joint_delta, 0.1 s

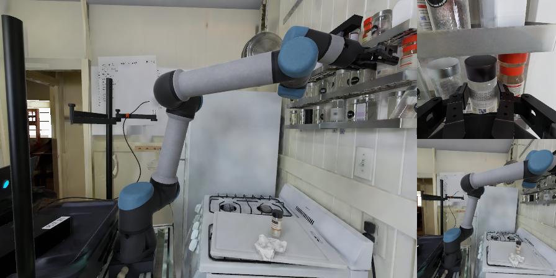R joints -216 -76 70 -163 -64 -5, 731 -238 675, 97 -16 -17, -16 -99 0, 39. Camera 123 -646 461, 21 98 -7, 98 -20 4

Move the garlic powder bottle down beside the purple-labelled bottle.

R500502499498506500487
